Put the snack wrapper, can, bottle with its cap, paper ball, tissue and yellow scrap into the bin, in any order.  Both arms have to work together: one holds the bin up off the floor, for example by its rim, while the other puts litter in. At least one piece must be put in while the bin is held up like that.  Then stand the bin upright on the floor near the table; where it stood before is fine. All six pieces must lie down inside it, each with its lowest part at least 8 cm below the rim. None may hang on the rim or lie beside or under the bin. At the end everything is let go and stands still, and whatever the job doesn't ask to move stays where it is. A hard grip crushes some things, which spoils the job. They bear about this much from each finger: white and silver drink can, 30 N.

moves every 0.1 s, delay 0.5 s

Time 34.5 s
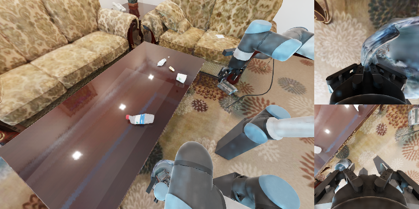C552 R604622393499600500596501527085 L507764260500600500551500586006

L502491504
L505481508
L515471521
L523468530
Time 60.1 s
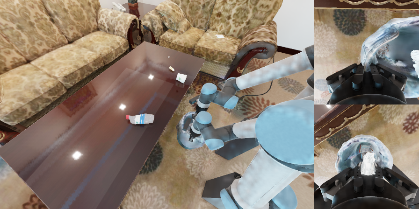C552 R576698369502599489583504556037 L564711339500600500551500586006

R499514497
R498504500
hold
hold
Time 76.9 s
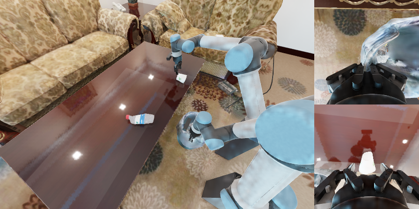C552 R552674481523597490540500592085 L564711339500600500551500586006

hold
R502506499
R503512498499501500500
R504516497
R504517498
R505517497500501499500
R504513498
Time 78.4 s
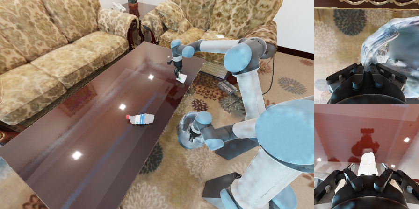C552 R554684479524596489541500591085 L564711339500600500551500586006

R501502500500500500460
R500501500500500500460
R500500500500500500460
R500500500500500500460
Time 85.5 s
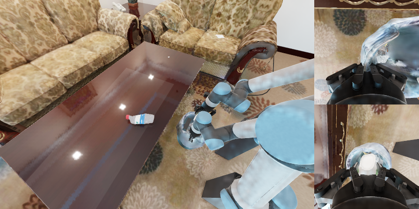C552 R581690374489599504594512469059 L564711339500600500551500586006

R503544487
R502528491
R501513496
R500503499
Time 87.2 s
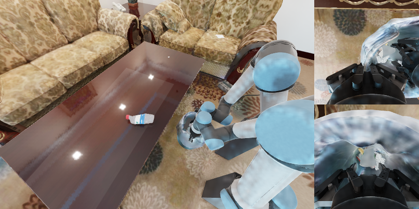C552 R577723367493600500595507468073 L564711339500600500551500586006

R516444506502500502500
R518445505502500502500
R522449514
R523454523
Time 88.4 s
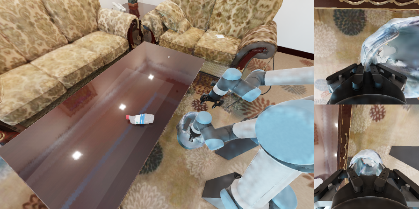C552 R591670385488599504594512469073 L564711339500600500551500586006

L496503497
L487514491
L474529480
L463545467
L456555453
L456563439
L461566427
L470566419
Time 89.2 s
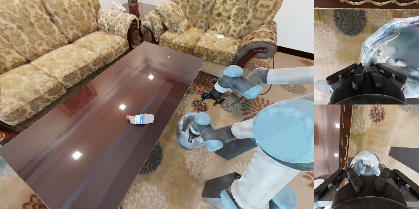C552 R592669387488599504594512469073 L561714337499600500551500586006

L481561416
L492554419
L500544428
L505533443
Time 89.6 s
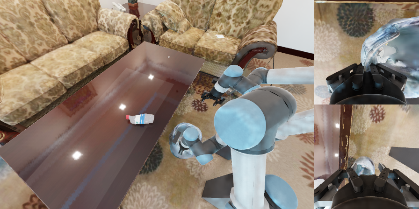C552 R592669387488599504594512469073 L546733320499600500551500586006

L506520463
L505509483
L503503495
L502501498
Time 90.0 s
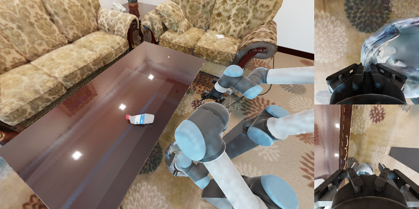C552 R592669387488599504594513469073 L539754292499600500551500586006

L502501498
L502500499
hold
hold
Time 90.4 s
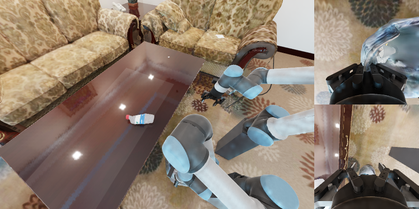C552 R592669387488599504594513469073 L540761280499600500551500586006

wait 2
L498504498
L495508497
L496507497500500500540
L498503499500500500540
L500488500500500500540
L500476500500500500537
L499456501500500500524
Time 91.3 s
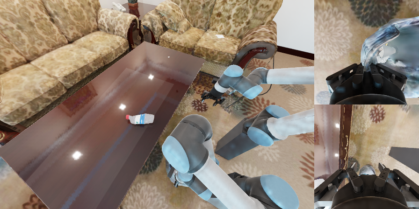C552 R592669387488599504594513469073 L540762280500600500551500586006

L499445501500500500512
L497439511500498503530
L495441521500496507530
L492447533500493512529
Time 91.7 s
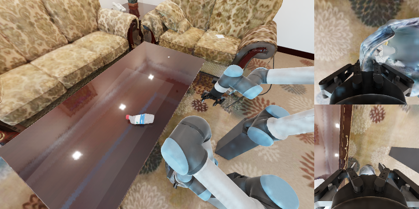C552 R592669387488599504594513469073 L540761279500600500551500586037

L491451537500491514516
L490454542501490514500
L488454543502491514500
L487454544502492512500
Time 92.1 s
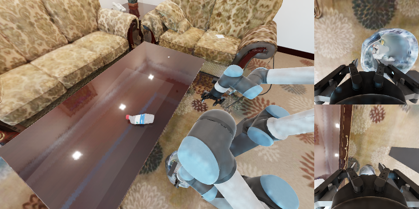C552 R592669387488599504594513469073 L540742281498600500550501587062

L487455544501493512500
L486455545501494510500
L486456545501495510500
L485455546502494510500
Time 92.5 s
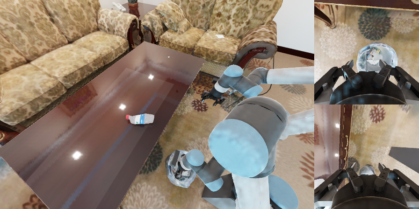C552 R592669387488599504594513469073 L537725294482598500539508592085

L485455546502493512500
L489470531502495508500
L495486514501498504500
L499498501
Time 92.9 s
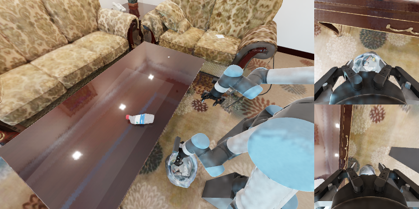C552 R592669387488599504594513469073 L532709309469595499530511595085

L499498501
L499498501
L499498501
hold
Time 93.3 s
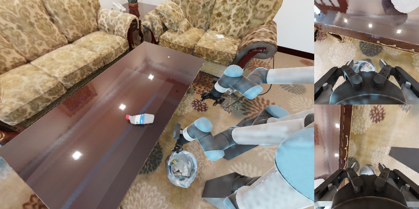C552 R592669387488599504594513469073 L528697323459591498522512597085

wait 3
L491496511501498503500
L467485537503495510500
L439470569505490520500
L422457591508486527500
L423452595510485529500
L436456582510486525500
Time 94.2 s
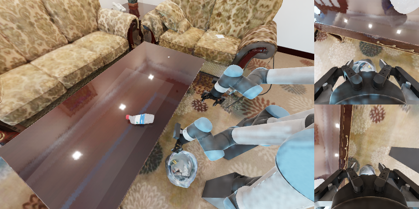C552 R592669387488599504594513469073 L528696323458591498522512597085

L459470555507491517500
L482487525503495508500
L497499506
L501503500
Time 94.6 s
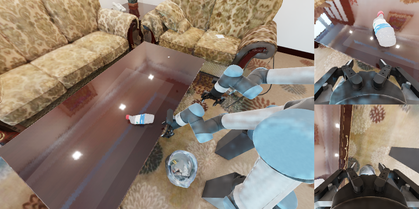C552 R592669387488599504594513469073 L507684347437578498507508599085

L501503501
L500503500
L500503500
L500502500
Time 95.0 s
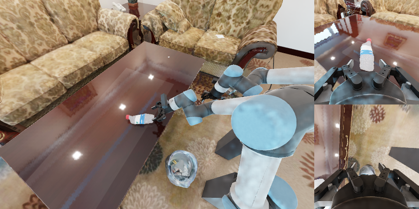C552 R592669387488599504594513469073 L493674366423564497495500600085

hold
hold
hold
hold
hold
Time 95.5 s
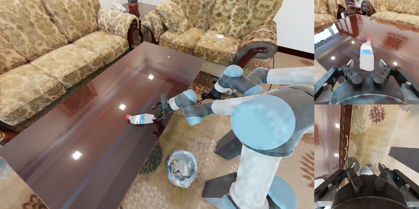C552 R592669387488599504594513469073 L493674366423564496495500600085

L497506500
L494511501
L492515501
L492514501
L492515500
L492513500
L492513499
L491512499
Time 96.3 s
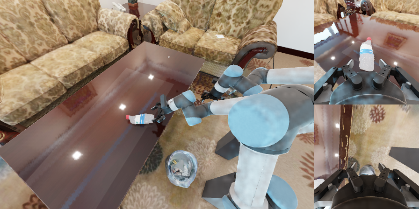C552 R592669387488599504594513469073 L492677366423564496495500600085

L490514498
L490514498
L490514498
L492512499
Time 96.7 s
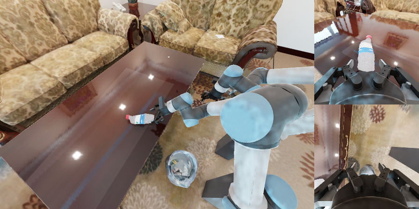C552 R592669387488599504594513469073 L489682366423564496495500600085

L494507499
L497503499
L498500499500500500460
L499500499500500500460
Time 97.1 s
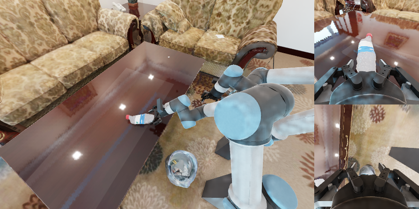C552 R592669387488599504594513469073 L486687366423564496495500600085

L499499499500500500460
L499499499500499500460
L499499499500500500460
L499499499500500500460
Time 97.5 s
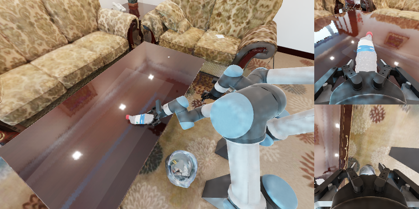C552 R592669387488599504594513469073 L485689366423564496495500600084

L500500499500500500460
hold
hold
hold
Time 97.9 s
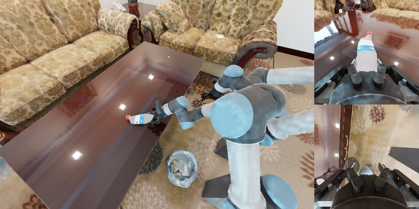C552 R592669387488599504594513469073 L485689366423564496495500600065

hold
L501489499
L502478498
L508472494496502495490
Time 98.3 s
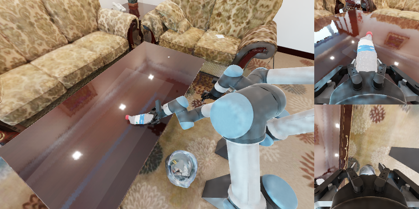C552 R592669387488599504594513469073 L485689366423564496495500600065

L513473490492503491490
L521473483489504488490
L525472477489504488490
L529470471490504489490
L531469470490504489490
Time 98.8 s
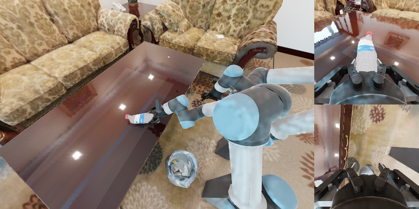C552 R592669387488599504594513469073 L485685366424565495495501600065

L521478480494503494490
L510489492498502497490
L501499501
hold
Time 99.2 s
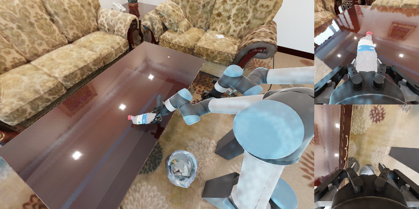C552 R592669387488599504594513469073 L492676359433574490500514599065

hold
hold
L511498496499501498490
L537498483496503494490
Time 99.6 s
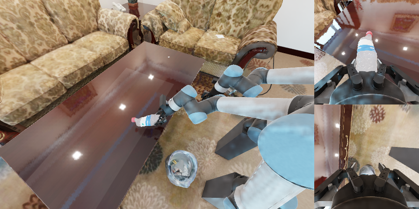C552 R592669387488599504594513469073 L498670353439578486504521598065

L569498463492505488490
L591501443488507484490
L595504430487507482490
L582508430488506485490
L555507448491503490490
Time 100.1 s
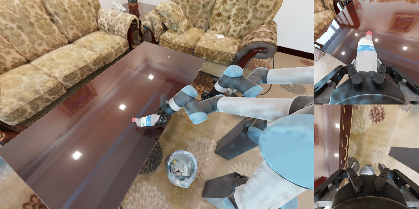C552 R592669387488599504594513469073 L501670352440579486505521598065

L525504475496501496490
L506501494
hold
hold
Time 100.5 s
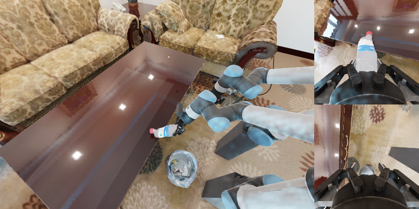C552 R592669387488599504594513469073 L531671331454586478518533593065

hold
L507514496497502496490
L526548486492506487490
L549585469486510476490
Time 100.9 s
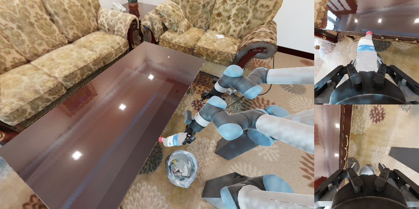C552 R592669387488599504594513469073 L541672322459588474522537590065

L566602452483512469490
L566589445484511470490
L549558456489508478490
L524526478495504490490
L507507494499501497490
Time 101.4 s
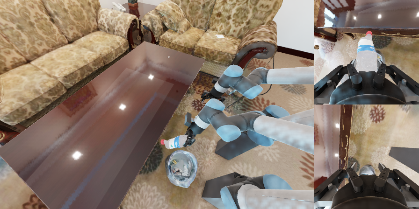C552 R592669387488599504594513469073 L546682319466589471529539587065

hold
hold
hold
hold
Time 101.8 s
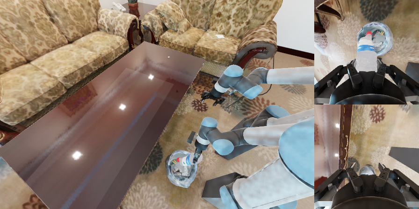C552 R592669387488599504594513469073 L566710302491590458552540576065

L499503501
L495511503
L490523505500500499490
L485535507500500498490
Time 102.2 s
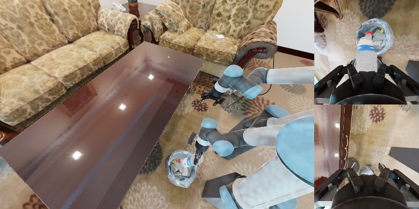C552 R592669387488599504594513469073 L567710301492590458553540575065

L482546505501499497490
L480555502501499497490
L480563496502499497490
L481566490502500497490
L484566484502499497490
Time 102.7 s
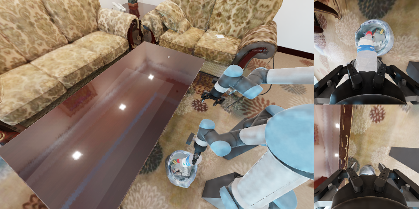C552 R592669387488599504594513469073 L565716302493590458553539575065

L487561480501499497490
L491553479
L494542481501500498490
L497527487
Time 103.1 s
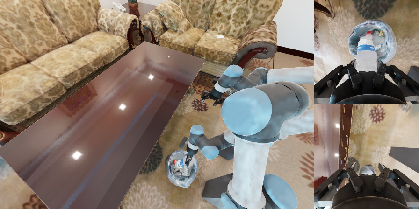C552 R592669387488599504594513469073 L558735303497591459554536576065

L498512494
L499503499
hold
hold
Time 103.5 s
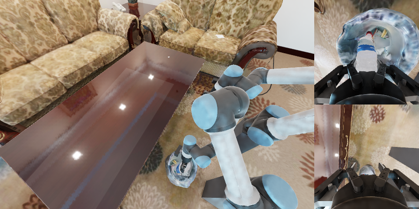C552 R592669387488599504594513469073 L554756296500592461555533577065

hold
hold
hold
hold
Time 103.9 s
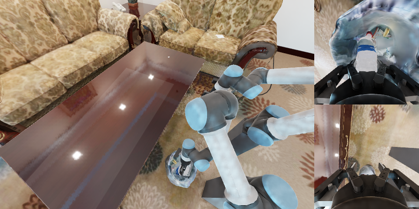C552 R592669387488599504594513469073 L554761294501592461555532577065

L500500499500500500514
L500500499500500500514
L502488505500500500514
L503476510499500501509
L506456518
L508446522499500503500
L512437522499501503500
L515437518499501504500
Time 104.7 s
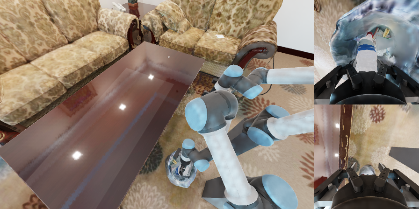C552 R592669387488599504594513469073 L554761294501592461555532577074

L518436511499501503500
L520436506499500504500
L522436500499501504500
L523437495499501504500
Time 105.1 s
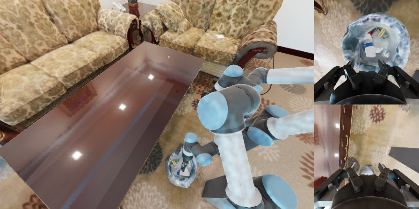C552 R592669387488599504594513469073 L556746299499592460554534577078

L516460496
L507483499
hold
hold
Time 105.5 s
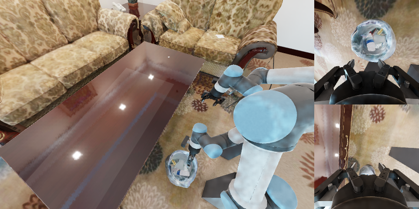C552 R592669387488599504594513469073 L562723302495591458553538575078

hold
hold
hold
hold
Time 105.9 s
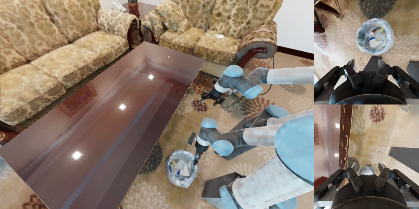C552 R592669387488599504594513469073 L567711301492590457553540575078

hold
hold
hold
hold
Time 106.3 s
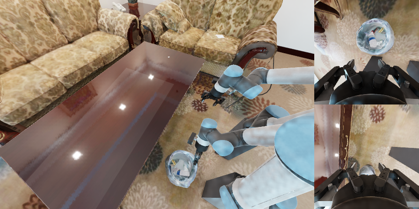C552 R592669387488599504594513469073 L567711301492590457553540575078

hold
hold
hold
hold
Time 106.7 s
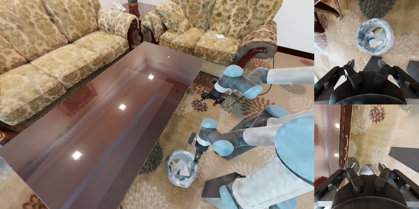C552 R592669387488599504594513469073 L567711301492590457553540575078

done
